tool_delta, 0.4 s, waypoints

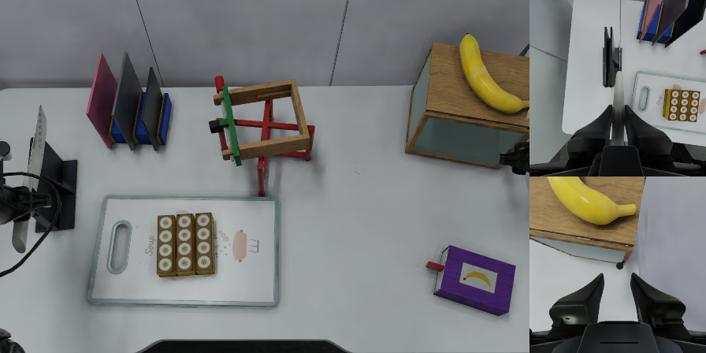R 460 839 415, 2 86 50, 100 0 -3, 41. L -414 789 300, -5 97 25, 99 3 12, 18. Camera 999, -1 91 41, 100 2 0

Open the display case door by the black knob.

R496503505500500501501 L483554495500501500482
